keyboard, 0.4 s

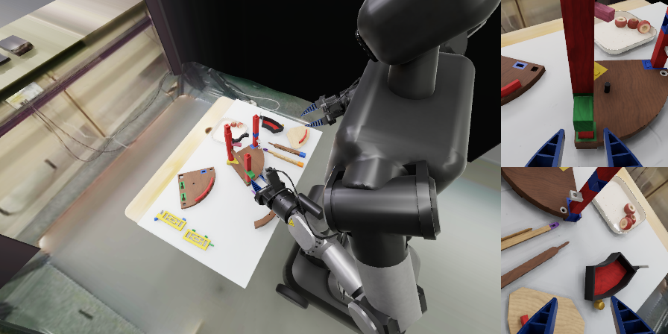R 237 748 685, -79 61 2, -37 -51 78, 42. L 25 789 412, -52 40 75, 82 0 57, 31. Camera 910, 0 86 51, 100 0 0

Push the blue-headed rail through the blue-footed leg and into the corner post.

R> d32 f30 s21 k4 e10 j3
